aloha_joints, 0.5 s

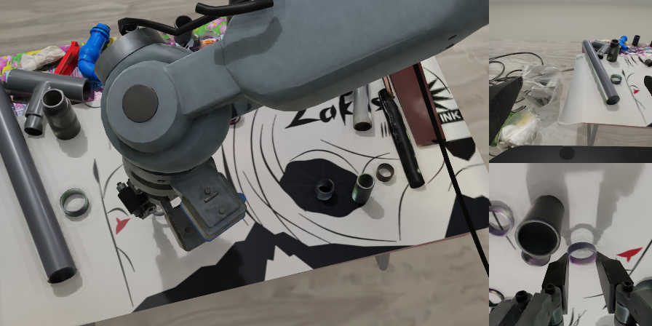R joints 33 83 -86 78 -14 15 -60, 541 55 25, 25 2 -97, -4 100 1, 25. L joints 101 -63 -72 -135 -39 35 25, 415 320 217, 91 -28 -30, -29 -96 2, 101. Camera 221 154 705, 39 -27 -88, -57 -82 0
[1.759, -1.091, -1.254, -2.353, -0.682, 0.611, 0.443, 1.00, 0.571, 1.451, -1.494, 1.366, -0.241, 0.270, -1.053, 0.24]

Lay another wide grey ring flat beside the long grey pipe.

[1.759, -1.091, -1.254, -2.353, -0.682, 0.611, 0.443, 1.00, 0.527, 1.439, -1.449, 1.361, -0.286, 0.276, -1.086, 0.39]
